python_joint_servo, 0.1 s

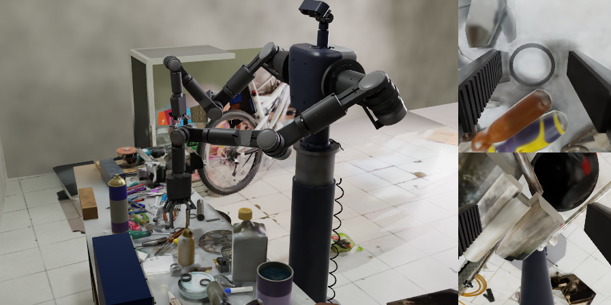R joints -53 67 94 -103 26 145 48, 447 -429 188, -7 1 -100, -72 -70 5, 75. L joints -142 -110 145 -37 -31 84 43, 601 85 27, 2 1 -100, -100 1 -2, 52. Camera 994 1675 901, -32 -88 -34, -94 35 0
right.servo_j([-0.919, 1.170, 1.647, -1.804, 0.446, 2.534, 0.842])
right.gripper.move(0.075)
left.servo_j([-2.481, -1.924, 2.530, -0.638, -0.536, 1.475, 0.747])
left.gripper.move(0.052)

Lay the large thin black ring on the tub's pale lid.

left.servo_j([-2.483, -1.925, 2.534, -0.618, -0.542, 1.459, 0.754])
left.gripper.move(0.054)
